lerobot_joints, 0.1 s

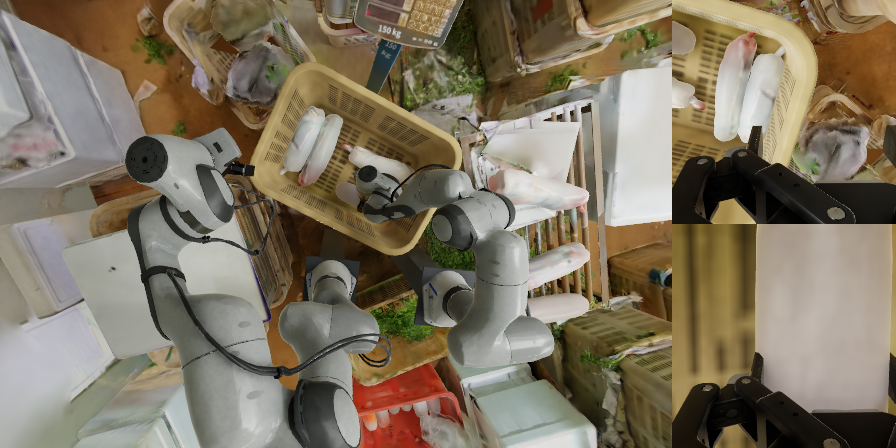R joints 13 84 21 -99 -44 149 -5, 269 82 -272, -38 -13 -92, -88 35 32, 82. L joints -4 -10 42 -134 8 126 40, 382 519 287, 0 -1 -100, 11 99 -1, 87. Camera 391 242 1051, -18 -2 -98, 9 -100 0
{"right_j1.pos": 13.4, "right_j2.pos": 83.6, "right_j3.pos": 21.4, "right_j4.pos": -98.8, "right_j5.pos": -44.4, "right_j6.pos": 149.1, "right_j7.pos": -5.2, "right_grip.pos": 93, "left_j1.pos": -3.8, "left_j2.pos": -9.6, "left_j3.pos": 41.6, "left_j4.pos": -134.4, "left_j5.pos": 8.0, "left_j6.pos": 126.4, "left_j7.pos": 39.5, "left_grip.pos": 100}

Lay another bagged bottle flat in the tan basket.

{"right_j1.pos": 12.7, "right_j2.pos": 85.2, "right_j3.pos": 23.3, "right_j4.pos": -97.6, "right_j5.pos": -42.7, "right_j6.pos": 147.1, "right_j7.pos": -7.8, "right_grip.pos": 49, "left_j1.pos": -3.8, "left_j2.pos": -9.6, "left_j3.pos": 41.6, "left_j4.pos": -134.4, "left_j5.pos": 8.0, "left_j6.pos": 126.4, "left_j7.pos": 39.5, "left_grip.pos": 100}
